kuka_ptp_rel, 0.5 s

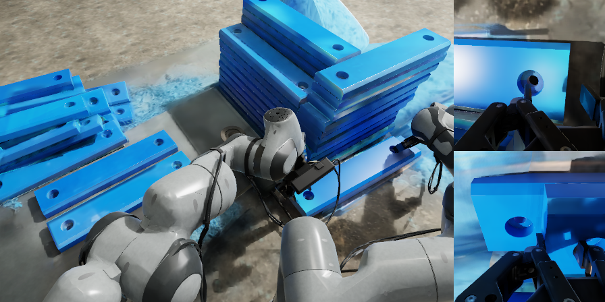R joints 60 -73 -114 -82 -49 125 -54, 269 -970 42, 40 0 -92, 0 100 0, 34. L joints -58 56 -13 -61 -8 125 -61, 271 -503 79, -20 -25 -95, -4 97 -25, 56. Camera -110 -20 939, 57 -32 -76, -49 -87 0

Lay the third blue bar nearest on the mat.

R: GRIP(0.3)
L: PTP_REL {A1 -0.78, A2 3.78, A3 0.24, A4 2.07, A5 0.01, A6 1.81, A7 0.37}
L: GRIP(55.4)
